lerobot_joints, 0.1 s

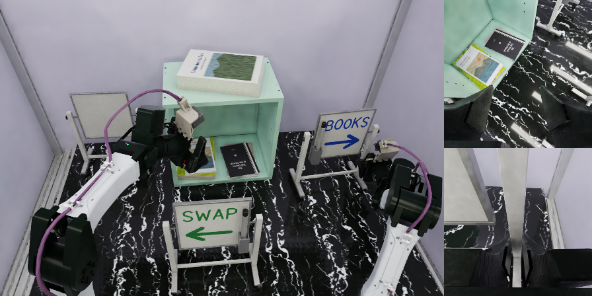R joints -31 124 61 57 -35 -4, 518 -500 92, 99 7 -8, 7 -100 0, 16. L joints -23 98 89 -21 28 17, 429 54 259, 54 -73 -43, -81 -58 -4, 76. Camera -261 44 926, 73 -6 -68, -9 -100 0
{"right_j1.pos": -31.0, "right_j2.pos": 124.3, "right_j3.pos": 61.0, "right_j4.pos": 57.4, "right_j5.pos": -34.6, "right_j6.pos": -4.3, "right_grip.pos": 18, "left_j1.pos": -22.8, "left_j2.pos": 97.6, "left_j3.pos": 89.0, "left_j4.pos": -20.8, "left_j5.pos": 27.7, "left_j6.pos": 17.2, "left_grip.pos": 88}

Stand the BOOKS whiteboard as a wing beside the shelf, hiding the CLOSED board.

{"right_j1.pos": -31.7, "right_j2.pos": 121.9, "right_j3.pos": 55.7, "right_j4.pos": 61.1, "right_j5.pos": -40.2, "right_j6.pos": -3.9, "right_grip.pos": 0, "left_j1.pos": -26.8, "left_j2.pos": 102.4, "left_j3.pos": 98.4, "left_j4.pos": -30.9, "left_j5.pos": 29.4, "left_j6.pos": 19.3, "left_grip.pos": 88}
